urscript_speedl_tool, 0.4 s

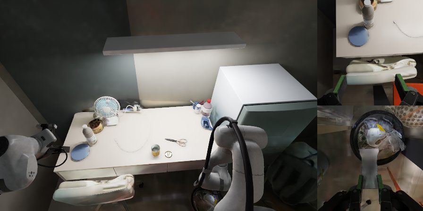R 364 1302 462, 0 100 0, 16 0 -99, 29. L -510 742 427, -3 88 47, 100 1 5, 91. Camera 1866, -1 71 71, 100 2 0

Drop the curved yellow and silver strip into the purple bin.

speedl(in_tool([0.001, -0.006, 0.115, 0.00, 0.00, 0.00]), a=5) # right
rq_move(227) # right
speedl(in_tool([0.000, 0.000, 0.000, 0.00, 0.00, 0.00]), a=5) # left
rq_move(0) # left
